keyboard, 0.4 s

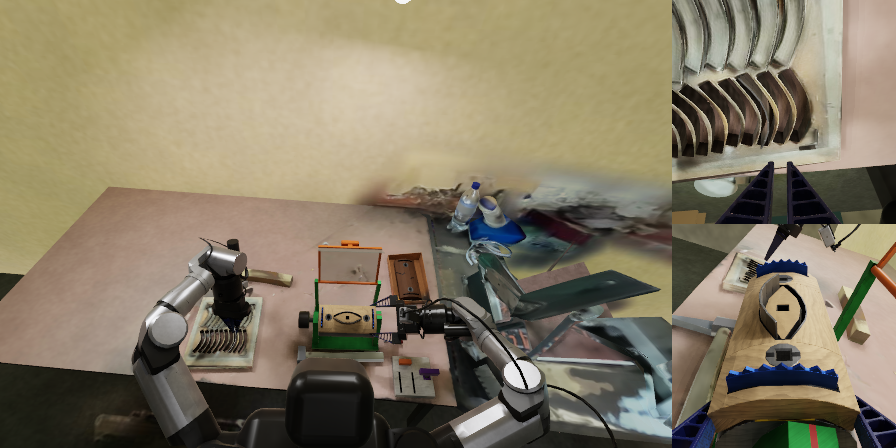R 142 932 480, -96 26 9, 1 -31 95, 84. L -309 987 467, 2 96 -28, 99 -6 -13, 11. Camera 1077, 2 71 70, 100 -3 0

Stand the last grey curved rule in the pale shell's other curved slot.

R> x24 L> a8 f7 w1 k2 q4 j3 x1
